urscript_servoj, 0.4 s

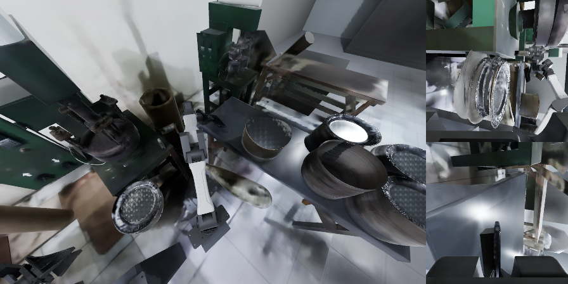R joints -24 151 130 -27 47 -49, 482 -569 71, 13 -86 -50, 3 -50 87, 7. L joints 52 132 75 -80 62 54, 247 289 33, 48 -82 -31, 10 -30 95, 51. Camera -8 -210 674, 46 -34 -82, -59 -80 0
servoj([-0.4132, 2.6306, 2.2737, -0.4664, 0.8211, -0.8603]) # right
rq_move(229) # right
servoj([0.9000, 2.2971, 1.3091, -1.4045, 1.0898, 0.9458]) # left
rq_move(81) # left

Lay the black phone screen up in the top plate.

servoj([-0.4130, 2.5641, 2.2630, -0.4544, 0.8495, -0.8622]) # right
rq_move(255) # right
rq_move(82) # left
